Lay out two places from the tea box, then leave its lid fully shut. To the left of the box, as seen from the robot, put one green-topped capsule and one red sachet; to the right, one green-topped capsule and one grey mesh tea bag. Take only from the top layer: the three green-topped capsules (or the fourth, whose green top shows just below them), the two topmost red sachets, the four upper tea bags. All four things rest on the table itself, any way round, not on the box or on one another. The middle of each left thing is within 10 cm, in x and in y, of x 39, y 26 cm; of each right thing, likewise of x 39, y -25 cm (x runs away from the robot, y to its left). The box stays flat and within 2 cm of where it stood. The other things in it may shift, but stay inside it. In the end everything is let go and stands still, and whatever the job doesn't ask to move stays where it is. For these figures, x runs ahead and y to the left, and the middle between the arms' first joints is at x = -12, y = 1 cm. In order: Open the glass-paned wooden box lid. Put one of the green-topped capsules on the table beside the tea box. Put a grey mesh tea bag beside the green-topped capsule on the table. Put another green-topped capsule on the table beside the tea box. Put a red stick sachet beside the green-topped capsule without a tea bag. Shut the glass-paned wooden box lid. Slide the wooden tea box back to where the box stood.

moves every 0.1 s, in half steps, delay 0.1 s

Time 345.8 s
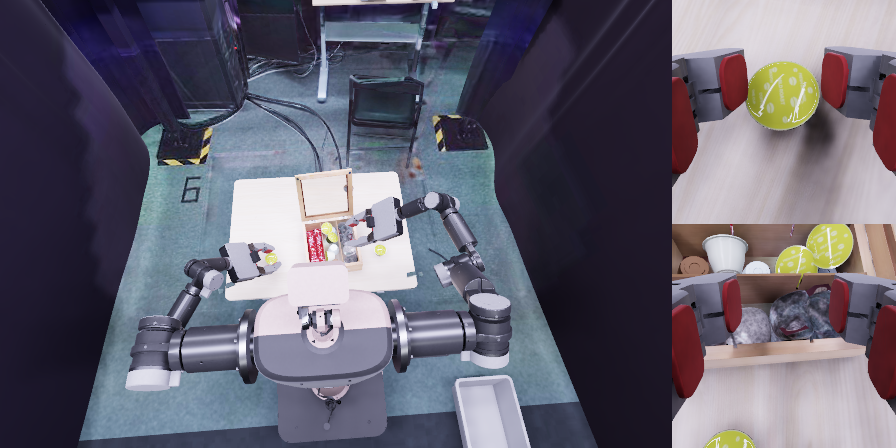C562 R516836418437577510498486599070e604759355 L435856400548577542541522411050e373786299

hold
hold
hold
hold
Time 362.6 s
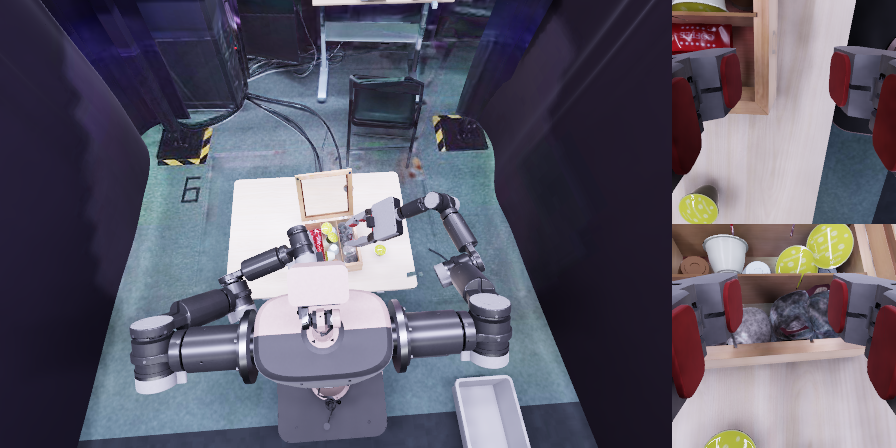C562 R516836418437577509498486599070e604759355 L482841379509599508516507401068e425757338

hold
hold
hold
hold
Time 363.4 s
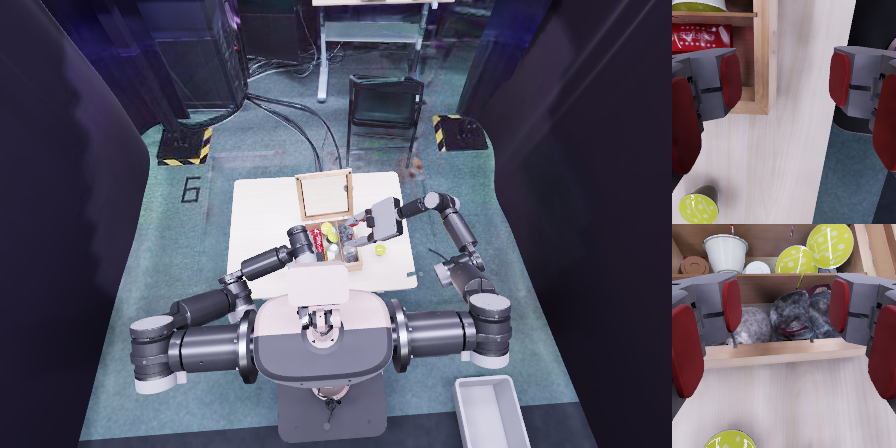C562 R516836418437577509498486599070e604759355 L482841379509599508516507401068e425757338

hold
hold
hold
hold
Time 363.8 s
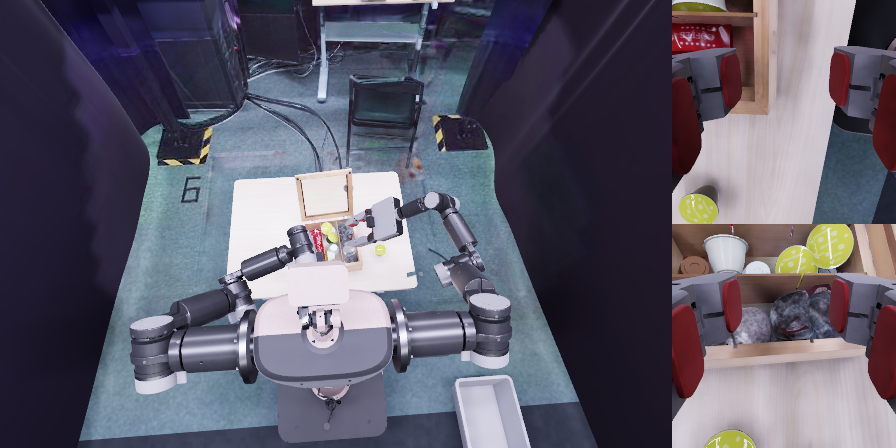C562 R516836418437577509498486599069e604759355 L482841379509599508516507401068e425757338

hold
hold
hold
hold
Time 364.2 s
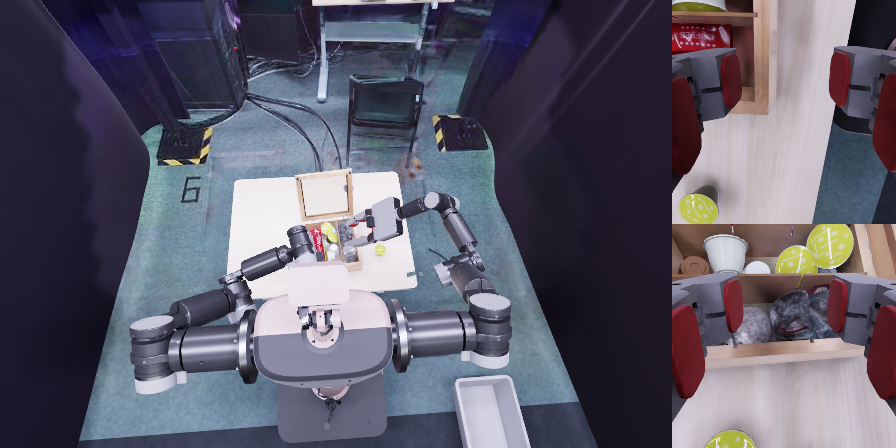C562 R516836418437577509498486599068e604759355 L482841379509599508516507401068e425757338

hold
hold
hold
hold
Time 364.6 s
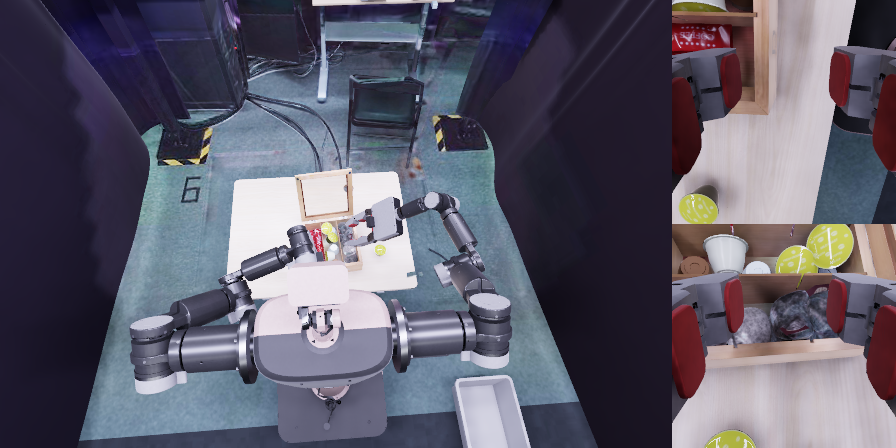C562 R516836418437577509498486599069e604759355 L482841379509599508516507401068e425757338

hold
hold
hold
hold
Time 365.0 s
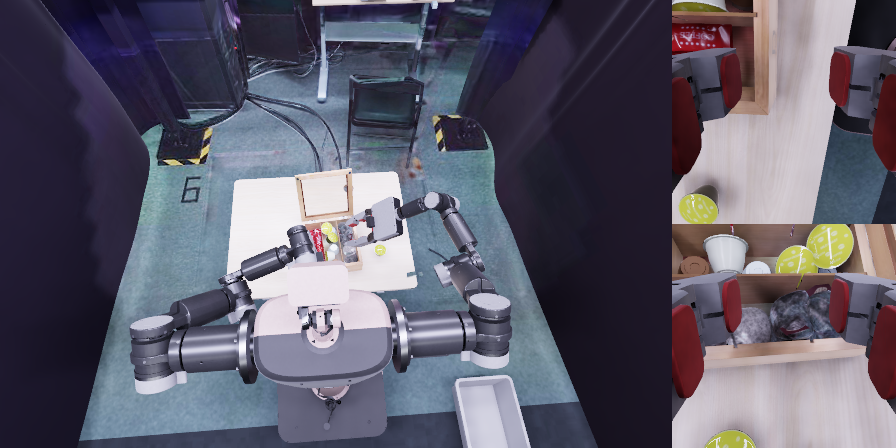C562 R516836418437577509498486599070e604759355 L482841379509599508516507401068e425757338

hold
hold
hold
L506520504500502498500
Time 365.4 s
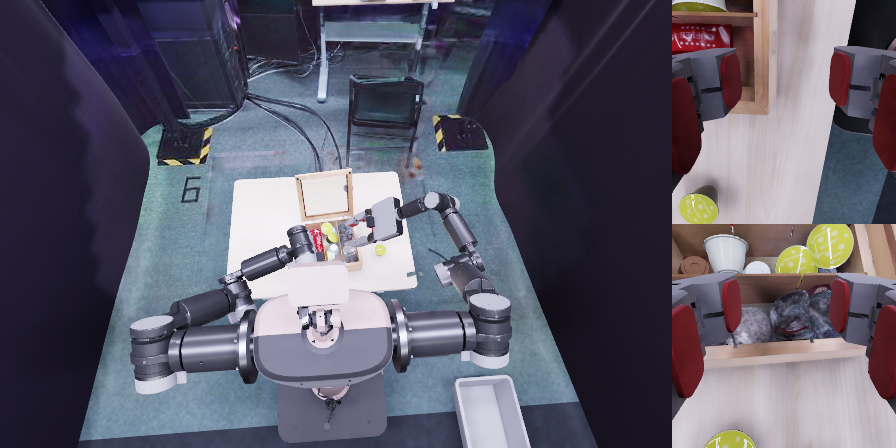C562 R516836418437577509498486599070e604759355 L482841379509599508516507401068e424757338

L510540507500506496500
L504546502
L498548500
L498544498
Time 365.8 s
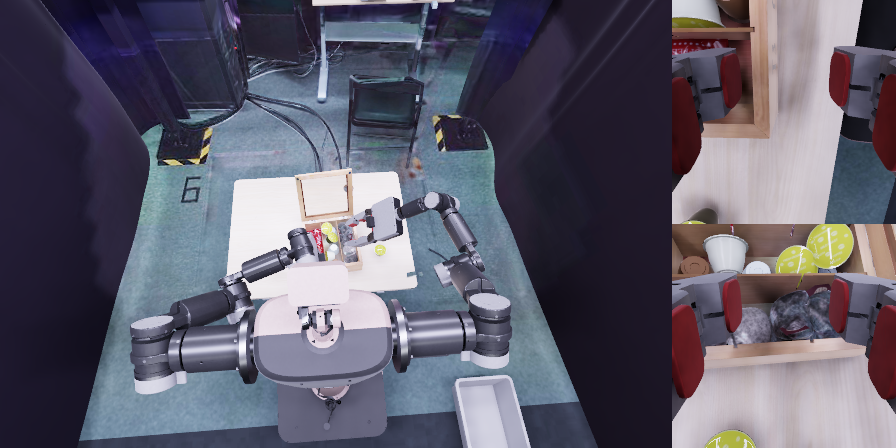C562 R516836418437577509498486599067e604759355 L484849380512599509513507401068e424759337

L498542496
L500536496e509516483
L498532498e511514483
L500524498
